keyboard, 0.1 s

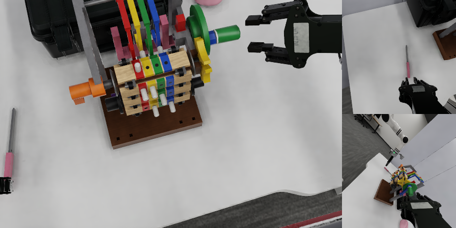R 121 561 318, -91 37 21, -17 -77 61, 35. L -292 763 145, 1 99 17, 100 -2 3, 26. Camera 822, 0 94 34, 100 0 0

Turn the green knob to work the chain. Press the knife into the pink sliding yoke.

R> a3 f2 w1 L> f4 w1 x1
